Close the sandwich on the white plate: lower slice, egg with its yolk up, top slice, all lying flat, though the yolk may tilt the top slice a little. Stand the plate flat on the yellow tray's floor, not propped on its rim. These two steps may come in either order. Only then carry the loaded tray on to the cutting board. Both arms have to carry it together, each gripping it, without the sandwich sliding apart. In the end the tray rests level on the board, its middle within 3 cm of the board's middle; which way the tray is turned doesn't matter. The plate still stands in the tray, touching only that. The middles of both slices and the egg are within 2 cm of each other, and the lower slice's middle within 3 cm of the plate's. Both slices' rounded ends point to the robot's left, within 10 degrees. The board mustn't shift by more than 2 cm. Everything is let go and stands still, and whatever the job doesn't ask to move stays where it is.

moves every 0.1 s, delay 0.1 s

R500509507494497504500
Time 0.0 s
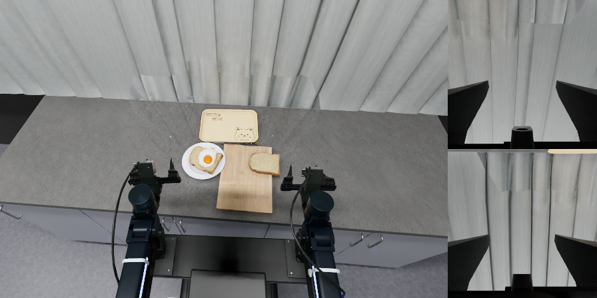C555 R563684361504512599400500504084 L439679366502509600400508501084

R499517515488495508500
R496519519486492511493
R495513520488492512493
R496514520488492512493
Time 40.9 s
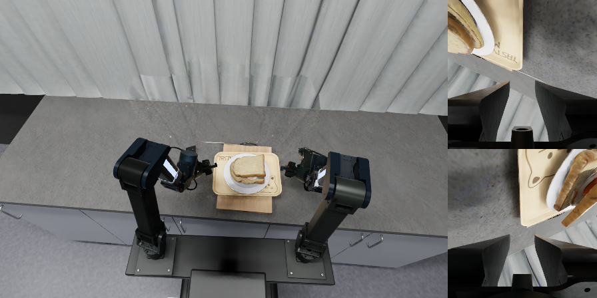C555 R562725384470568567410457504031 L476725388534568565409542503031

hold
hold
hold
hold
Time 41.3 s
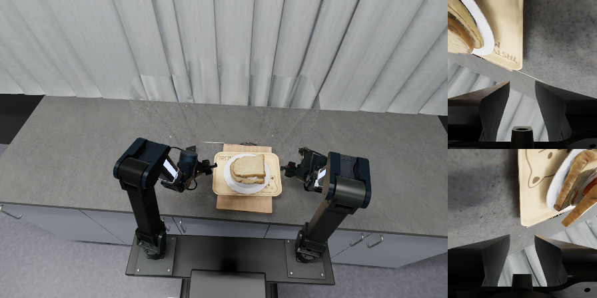C555 R562725384470568567410457504031 L476725388534568565409542503031

done
